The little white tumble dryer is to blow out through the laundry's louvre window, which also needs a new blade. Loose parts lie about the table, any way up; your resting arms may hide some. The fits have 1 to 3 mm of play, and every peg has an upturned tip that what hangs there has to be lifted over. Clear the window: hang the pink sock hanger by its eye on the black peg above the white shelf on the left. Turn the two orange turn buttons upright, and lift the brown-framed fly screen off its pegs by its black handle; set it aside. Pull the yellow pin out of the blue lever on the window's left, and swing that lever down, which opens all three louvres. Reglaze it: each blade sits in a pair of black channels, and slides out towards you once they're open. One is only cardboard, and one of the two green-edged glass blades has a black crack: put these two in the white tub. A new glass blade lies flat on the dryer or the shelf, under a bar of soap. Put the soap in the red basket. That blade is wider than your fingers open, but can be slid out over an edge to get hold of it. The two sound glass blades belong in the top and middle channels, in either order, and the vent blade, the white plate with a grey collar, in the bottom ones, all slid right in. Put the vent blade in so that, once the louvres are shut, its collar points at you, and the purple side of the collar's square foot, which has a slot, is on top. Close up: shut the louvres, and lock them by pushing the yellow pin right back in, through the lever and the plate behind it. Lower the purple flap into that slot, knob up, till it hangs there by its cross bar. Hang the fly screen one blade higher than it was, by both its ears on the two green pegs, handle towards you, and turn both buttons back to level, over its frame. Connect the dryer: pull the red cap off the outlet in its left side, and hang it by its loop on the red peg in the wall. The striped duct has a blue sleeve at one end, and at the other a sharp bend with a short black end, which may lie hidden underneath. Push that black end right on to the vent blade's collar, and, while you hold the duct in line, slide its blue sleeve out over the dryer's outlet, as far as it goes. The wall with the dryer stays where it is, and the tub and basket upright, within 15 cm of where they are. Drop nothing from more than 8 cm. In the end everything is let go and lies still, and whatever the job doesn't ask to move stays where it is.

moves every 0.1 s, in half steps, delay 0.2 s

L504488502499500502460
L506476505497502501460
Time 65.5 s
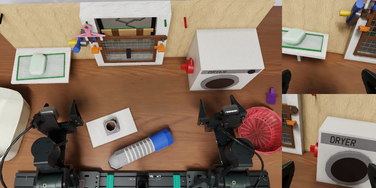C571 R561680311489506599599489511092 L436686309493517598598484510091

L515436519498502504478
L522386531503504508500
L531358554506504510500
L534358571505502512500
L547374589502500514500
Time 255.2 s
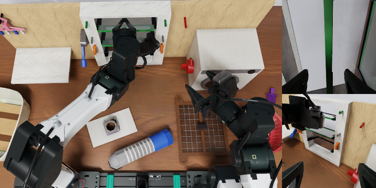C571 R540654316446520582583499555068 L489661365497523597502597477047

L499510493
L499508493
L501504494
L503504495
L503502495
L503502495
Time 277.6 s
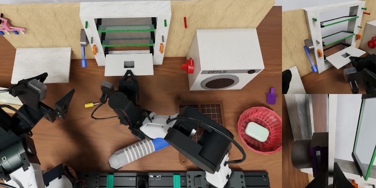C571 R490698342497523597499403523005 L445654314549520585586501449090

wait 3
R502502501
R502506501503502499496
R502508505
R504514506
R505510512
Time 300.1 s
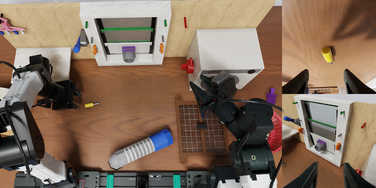C571 R539654316446520582583499555032 L443717319544590501499499600045

L504502504500496496500
L504502504
L503502504
L503502504
L503502504
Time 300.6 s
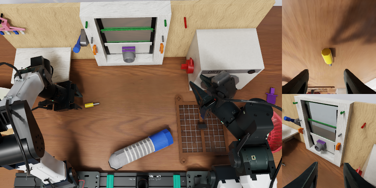C571 R539654316446520582583499555032 L444718319545589502496500600045

hold
hold
hold
hold
L501506498500492500500
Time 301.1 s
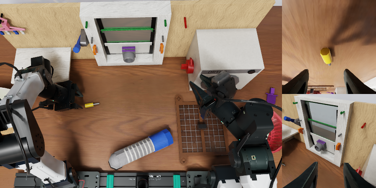C571 R539654316446520582583499555032 L444718319547588502495500600045

L502510496500484500500
L508518493498478499500
L512520495501476498500
L516522499501482498500
L521522502500490500500
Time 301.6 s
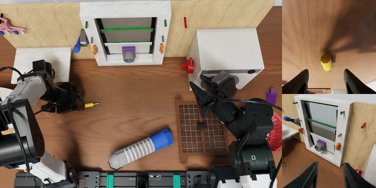C571 R539654316446520582583499555032 L445722319547588505488500599045

L522516505
L520518501
L513514496
L509508496
L505502498
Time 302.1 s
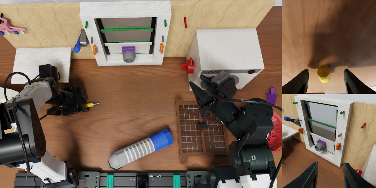C571 R539654316446520582583499555032 L447727319546588509482499598045

L504500500
L504500500
L504500500
hold
hold
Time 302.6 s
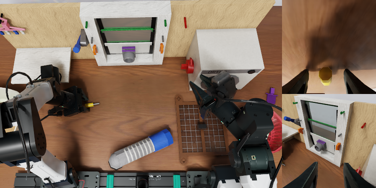C571 R539654316446520582583499555032 L448728319546588509481500598045

L500500500500500500460
L500500500500500500460
L498500499500500500478
L498500499500500500486
L498500499500500500486
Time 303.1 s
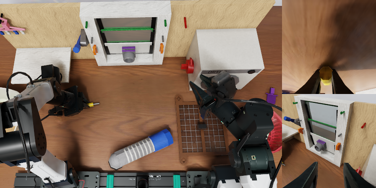C571 R539654316446520582583499555032 L448728319546588509482500598014

L498500499500500500486
L498484499
L498470499
L493434505511506505490
L486400520524512510490
L472368537548526520490
L461358541561536526490
L458356553562526516490
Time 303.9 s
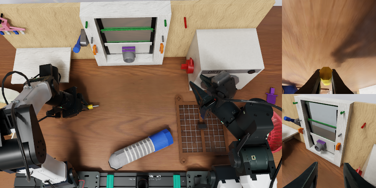C571 R539654316446520582583499555032 L449720316546589506484501599014

L459356567560514501490
L454378600555502490490
L459394621551496479490
L455410632549500482490
L451424632549502487490
